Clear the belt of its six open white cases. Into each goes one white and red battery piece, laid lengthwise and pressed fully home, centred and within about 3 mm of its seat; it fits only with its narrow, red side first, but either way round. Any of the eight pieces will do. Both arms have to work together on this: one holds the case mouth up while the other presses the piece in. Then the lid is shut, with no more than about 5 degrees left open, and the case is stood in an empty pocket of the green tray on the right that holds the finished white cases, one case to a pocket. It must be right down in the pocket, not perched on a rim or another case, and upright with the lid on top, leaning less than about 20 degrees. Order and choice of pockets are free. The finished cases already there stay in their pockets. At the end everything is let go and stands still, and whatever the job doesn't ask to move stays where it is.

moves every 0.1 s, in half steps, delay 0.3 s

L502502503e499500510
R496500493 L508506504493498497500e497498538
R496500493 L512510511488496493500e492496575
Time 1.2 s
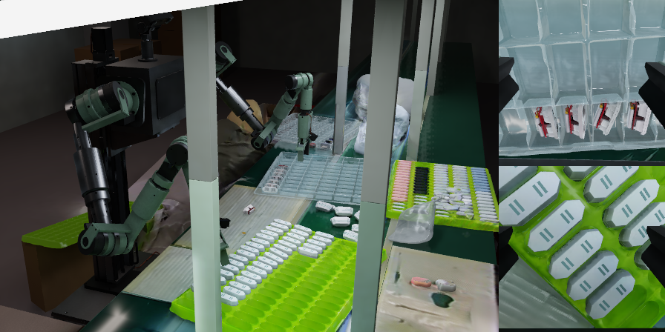C520 R480693582528595489532480407077e411673576 L556694795499600500465499407077e521670826

R497500495 L510512519486496493500e486488605
R498500494 L500510522482496495500e480476629
R499500496 L486504522482496498500e474462642
L466498518481498503500e471446644
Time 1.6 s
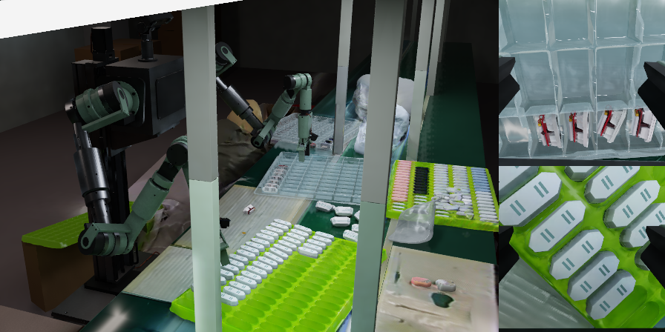C520 R480693582528595489532480407077e411673576 L557696797502600494466495406076e519668837

L447494511481498508500e466434637
L433490508483496511500e467426625
L426486504484496515500e470422606
L431484500487494516500e476428583
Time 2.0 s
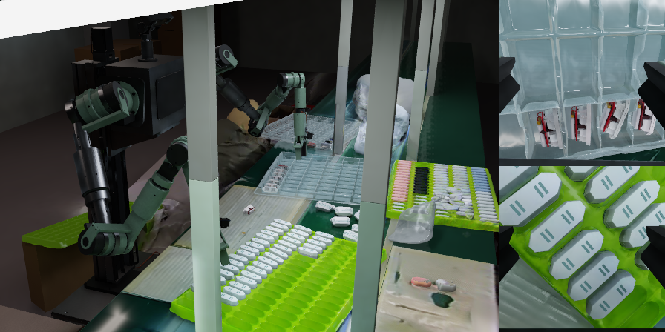C520 R480693582528595489532480407077e411673576 L551696800502597478469479407076e513657869

L444486499493494514500e483442557
L463492498497498509500e492464532
L487496499e494486513
hold
